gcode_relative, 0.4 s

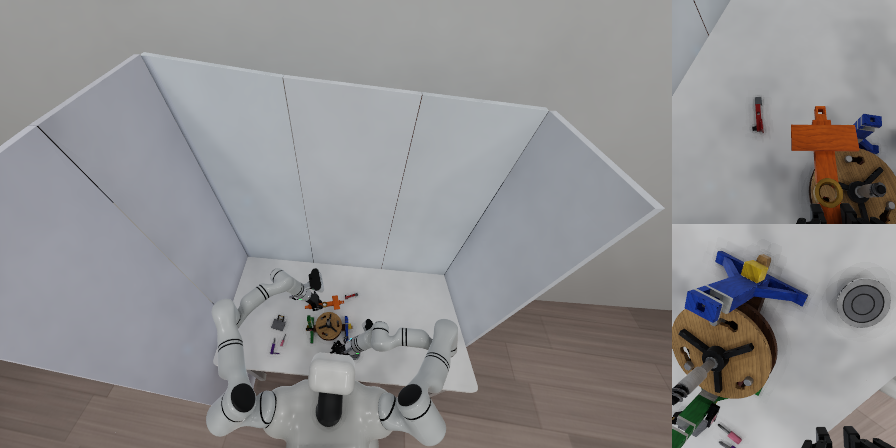R 212 -5 124, -2 52 -86, -86 -44 -25, 19. L 411 63 183, 7 -38 -92, -98 -20 1, 20. Camera -51 -41 1334, 63 2 -77, 2 -100 -2

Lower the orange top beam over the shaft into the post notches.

T1 G91 G1 X0.0 Y0.0 Z0.0 A0.0 B0.0 C0.0 S18.9
T2 G91 G1 X-29.5 Y-10.5 Z6.8 A-2.6 B-0.7 C-15.0 S0.0
